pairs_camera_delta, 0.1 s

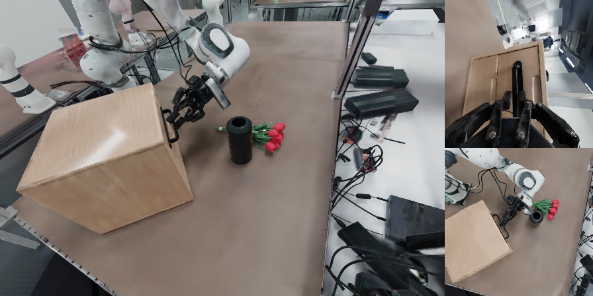R -164 -89 641, -67 74 -8, -45 -49 -74, 15. Camera 652, -12 -66 -74

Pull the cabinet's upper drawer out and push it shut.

position x=-4 y=+2 z=+2 rotation rx=+0.1 ry=+0.4 rz=+0.5 grip=+19
